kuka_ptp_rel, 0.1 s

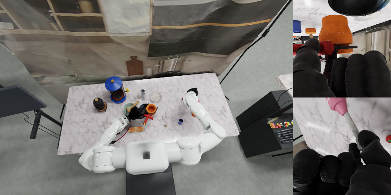R joints -58 -34 45 -83 -58 19 40, 532 -453 113, -2 -1 -100, -84 54 1, 13, tips 9 -149 195, -4 -159 183, -12 -132 120, 20 -127 119, 24 -145 107. L joints 83 -52 -50 -96 68 -23 22, 379 -10 143, -13 -78 -61, 80 -44 40, 21, tips -10 141 207, -4 164 191, -15 134 118, 3 130 109, 11 131 104. Camera -125 -11 1367, 48 -2 -88, -9 -100 -3

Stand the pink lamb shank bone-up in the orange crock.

R: PTP_REL {A1 -1.91, A2 1.79, A3 1.83, A4 -1.81, A5 3.07, A6 -0.34, A7 -1.99}
R: GRIP(0.0)
L: GRIP(0.0)
